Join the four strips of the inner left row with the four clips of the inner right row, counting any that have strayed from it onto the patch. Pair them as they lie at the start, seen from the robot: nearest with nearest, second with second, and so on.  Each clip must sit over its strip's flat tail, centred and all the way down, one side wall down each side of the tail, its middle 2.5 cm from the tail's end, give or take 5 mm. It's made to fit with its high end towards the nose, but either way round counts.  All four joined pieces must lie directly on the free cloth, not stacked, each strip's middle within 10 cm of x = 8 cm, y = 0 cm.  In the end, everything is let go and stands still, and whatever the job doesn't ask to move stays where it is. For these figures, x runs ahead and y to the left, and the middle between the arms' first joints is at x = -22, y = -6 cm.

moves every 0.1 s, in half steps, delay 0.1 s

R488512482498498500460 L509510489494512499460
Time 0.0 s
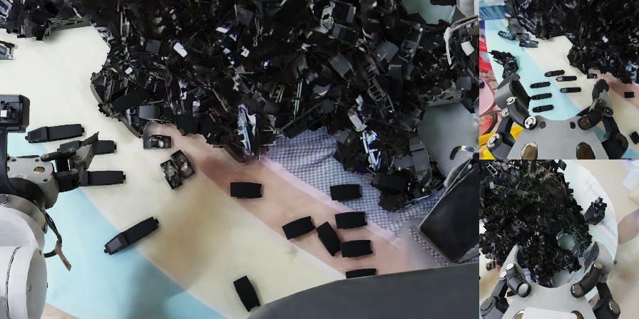C576 R559681359478559577596499528121e601695256 L439713315500561579600501499120e418694190

R477524463494494499460 L519520480490522501460
R468534450490492497460e527502479 L518528472488528502460
R465536445490492497460e535496480 L520530468486530502460
R467536445493492495472 L518532468483530504460
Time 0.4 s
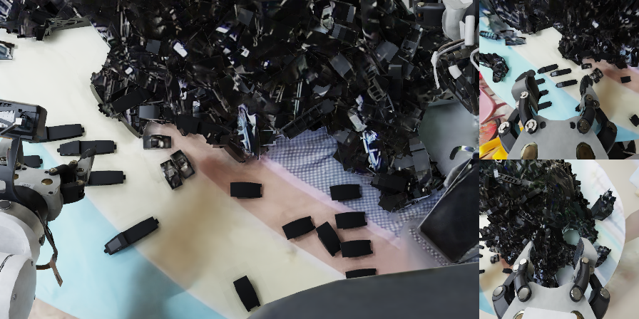C576 R554685352476563574595500531071e603696253 L444717311514567573598500482070e415691189

R465538443492492497486 L520530470485532506470
R465538443492492497500e528496483 L520530470487532506486
R465538443491492495500e538488489 L522530469485532506495
R469536446491490493500 L522530469485532508500
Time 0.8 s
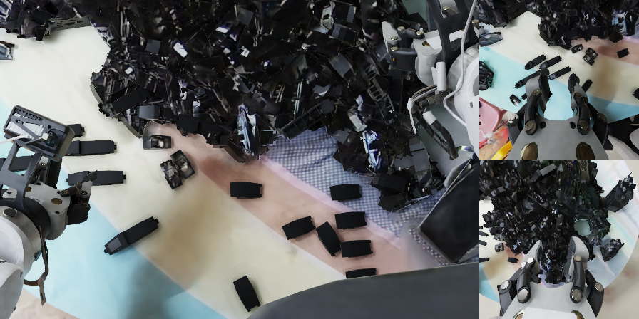C576 R547692341473567569593500536050e608696249 L449724304527575561591500459033e410687190

R465536445493490495500 L522528473487532508500
R465536443492492497500e525490491 L524530471487532508500
R465538443490492497500e531482498 L522530471489532509500
R469534446493490495500 L524528471489532511500
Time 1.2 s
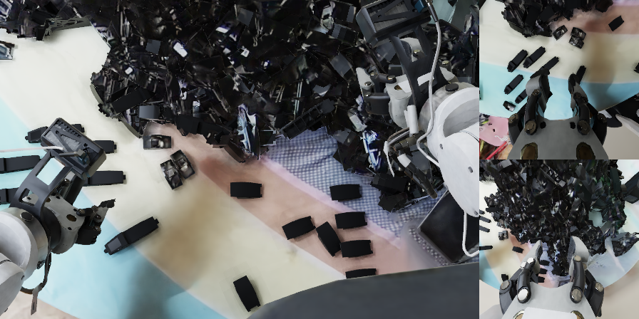C576 R541699332471571564591500541050e612695247 L454729298534581547581500441033e407685193

R465532445493492495500 L522530471489532511500
R465536443493492495500e514488504 L524528471491532511500
R463536443492490497500e517484508 L522530471490532513500
R469534446493490495500 L524526473491530511500
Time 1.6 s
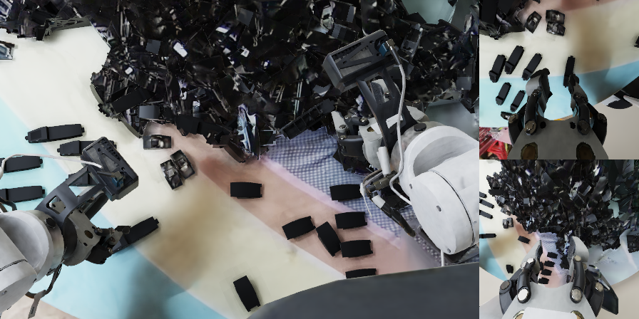C576 R534707319470576558589500546050e614693247 L459736291538588530563500422033e406684198

R465534445493492495500 L521524476493526511500
R463534445493492495500e497496512 L514512488497516506500e490488519
R461536441490490497500e498492514 L506504497e486484512
R467532445493490495500 L496500501
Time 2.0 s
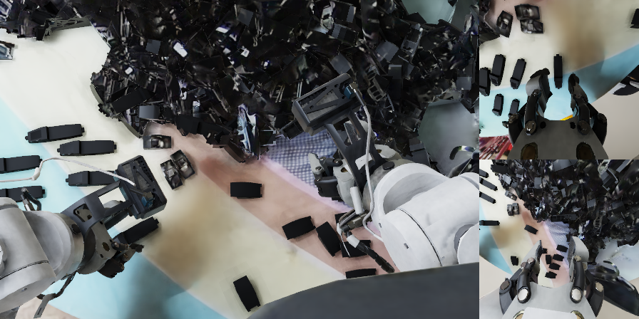C576 R527714308470580552586500551050e614693248 L463740287537591521550500414033e405683202

R467532445495492495500
R463534443493492495500
R461536441491490495500
R463534443493492495500e481506510 Le489488507
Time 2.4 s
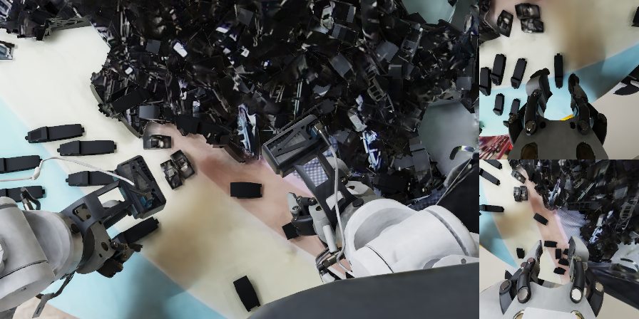C576 R520721298470583546583499556050e612694249 L463740287536591521550500413033e404682203

R465534445493492495500e481506510 Le489486507
R465534445493490495500
R465534445493492495500
R467534445493492495500
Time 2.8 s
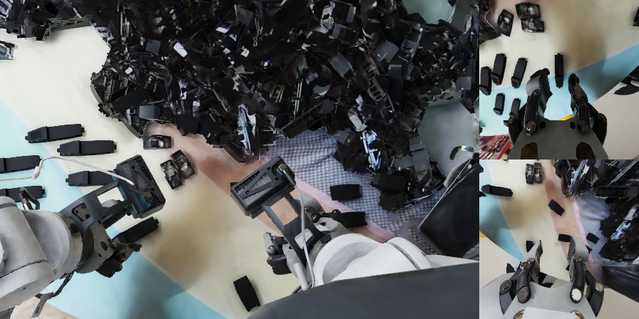C576 R513728286470587540580500560050e607695252 L463740287536591521550500414033e403681203

R468532450495490493500e473496525
R480520467497494496500
R481518473496494498500
R479520471496496498500e479502509
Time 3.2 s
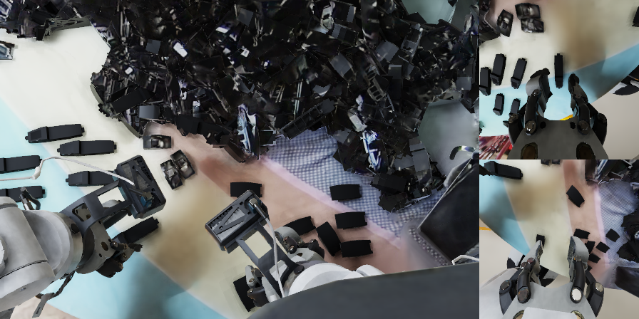C576 R508733278471589535577500564050e603693257 L463740287536591521550500414033e403680203

R480520467496496498500 Le491488507
R487512478 Le491488507
R488510482498496498500
R490510485
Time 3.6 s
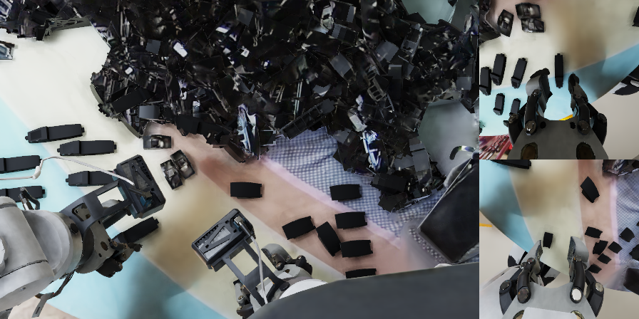C576 R504736273472590533576500565050e600694258 L463740287536591521550500414033e402679204

R492510485498498498500
R492508487
R491506489498498498500
R493506489
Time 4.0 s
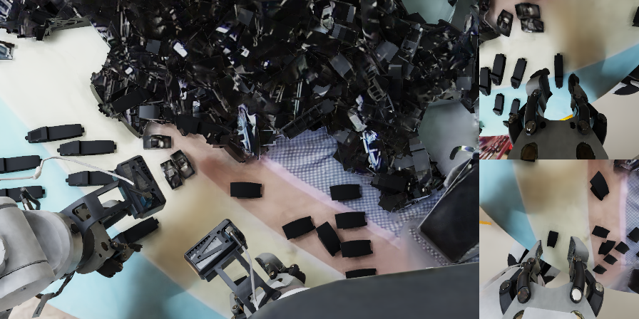C576 R503738270472591531575500567050e598694259 L463740287536591521550500413033e402679204

R493508489498498498500
R495506489
R497504494
hold
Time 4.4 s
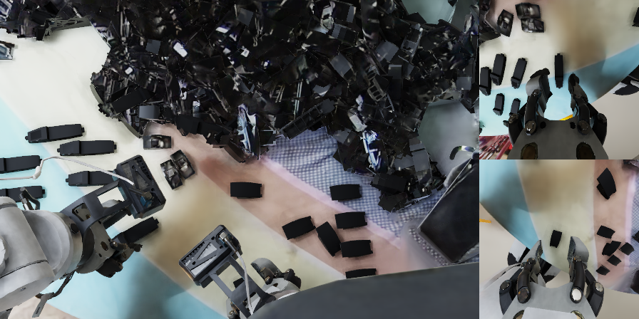C576 R502739269472591530574500568050e597694259 L463740287536591521550500414033e402679204

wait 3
R495516495
R489528495
R491530495
R496526498e501526460
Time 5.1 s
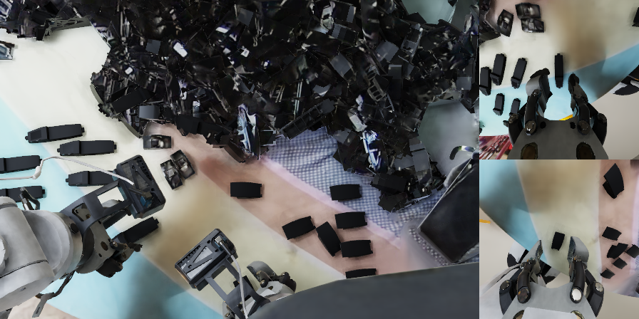C576 R500743268473591531574499567050e596696257 L463740287536591521550500414033e402679204

R500520498e504528456
R501518494
R500512498 L498514500
R500508502 L496528498498498500500
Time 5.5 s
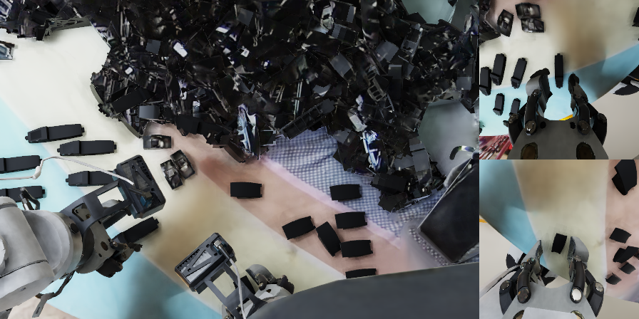C576 R500746267473591530574500567050e596700251 L463740287536591521550500414033e402679204

R500506502500500500460e500516470 L499534496
R500504502500500500460e500518466 L501532496
R499504496498502502463 L502524496
R500502498498500500476 L502520496
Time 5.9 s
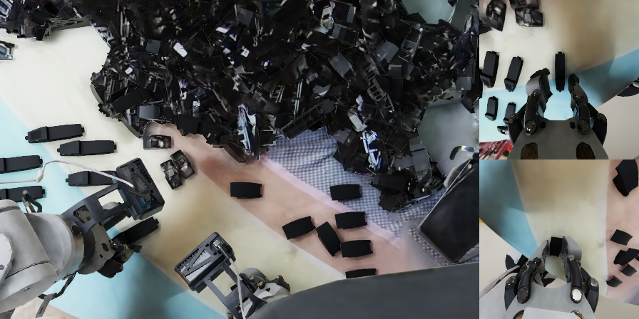C576 R500747268473591531574499567025e596702247 L462746287536591521551500414033e403680203

R502492498498500500476 L502512498500502500467
R502480498498500500476e494508485 L502508498500500500467
R506460503e504472551 L502492498500500500481
R510446499 L502478498500500500482
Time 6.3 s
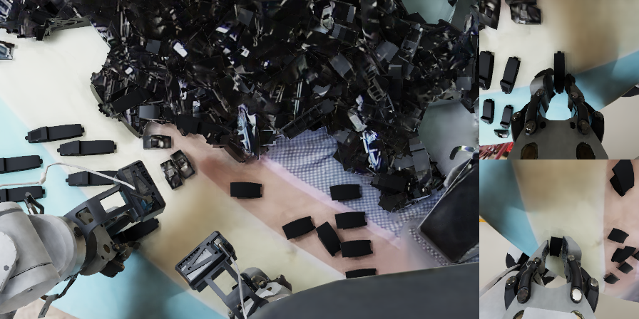C576 R500745267473592529574501567025e596701248 L462747287536591521551500414019e403681203

R536450517506498499490 L510462487500508500482
R554462521506498499490 L519452478502516500482
R567486513 L531462462502522500490
R567498513 L541474449502522500490
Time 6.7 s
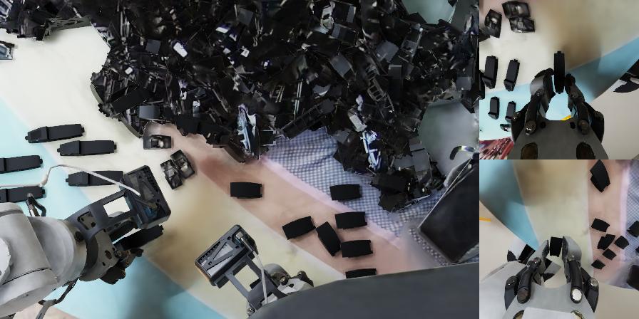C576 R508737268472591530574500568025e603692258 L465740283537591518545499411019e401679203

R563514510 L546490439500524500490
R556522507 L546496437500524500490
R534514504e535502462 L546504439498524500490
R512504502e509510475 L544508443498522500490
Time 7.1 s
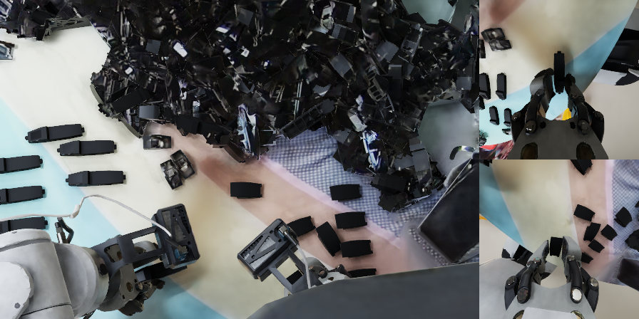C576 R518739270472591530574500568024e615689253 L473738274540591514532500405019e400677201

L529508463500514500490
L524512471500512500490
L522518473500512500490
L524518473500512498490e502502500
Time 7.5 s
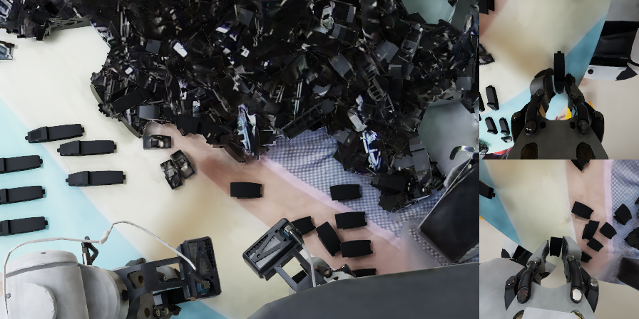C576 R520740270473591530574500567024e616690250 L478740266540591509521500402019e401678200

L519514478500510498490e500500502
Re498510486 L507508489500506500490
Re498512484 L502510496
L500514500
